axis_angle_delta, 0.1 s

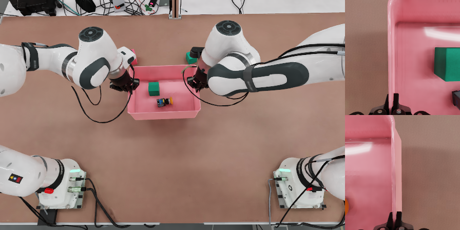R 355 -88 176, -2 13 -99, 5 -99 -13, 6. L 352 219 167, 1 -10 -99, 4 -99 10, 5. Camera -57 19 935, 36 1 -93, 0 -100 -1

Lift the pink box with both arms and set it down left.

right position: 0.0 3.8 -4.1; rotation: -0.89 -0.41 0.19 0.5; gripper: 0.0
left position: -1.1 3.8 -4.4; rotation: -0.72 0.27 0.64 1.0; gripper: 0.0
